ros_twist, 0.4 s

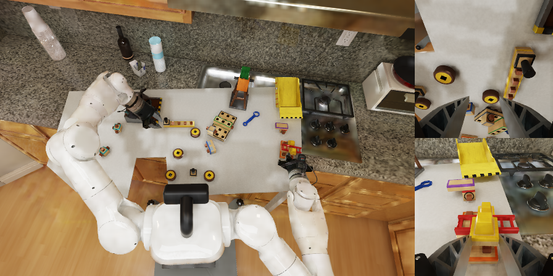R 337 -474 77, 84 -21 -50, -24 -97 0, 31. L 481 141 146, -2 -50 -87, 100 1 -3, 36. Camera -117 -39 1085, 48 -3 -88, -3 -100 2

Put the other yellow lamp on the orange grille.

right_twist: {linear: {x: -0.002, y: -0.004, z: -0.010}, angular: {x: 0.01, y: 0.03, z: 0.01}}
right_gripper: {position: 0.000}
left_twist: {linear: {x: 0.000, y: 0.000, z: 0.000}, angular: {x: 0.00, y: 0.00, z: 0.00}}
left_gripper: {position: 0.037}
